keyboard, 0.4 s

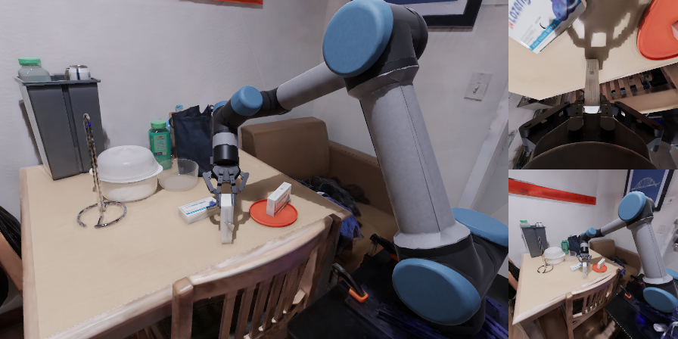R -52 418 697, 9 70 -71, 99 0 13, 26. Camera 526, 2 41 91, 100 -6 0

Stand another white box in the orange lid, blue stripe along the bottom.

> d9 r29 w4 i16 e5 l3 x1
